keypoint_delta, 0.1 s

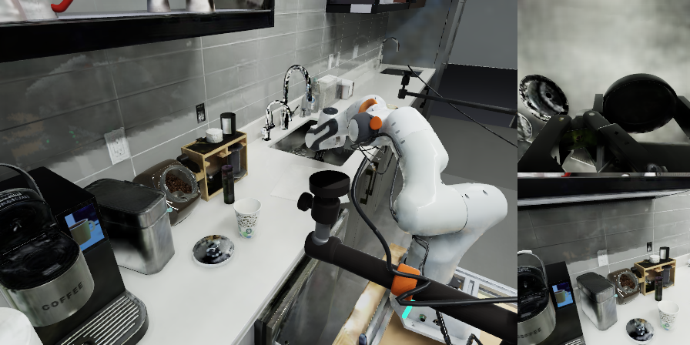R 310 745 1408, 0 94 35, -44 32 -84, 68. Camera 851, 0 50 87, 100 0 0

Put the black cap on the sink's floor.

R505550513473502484509481553
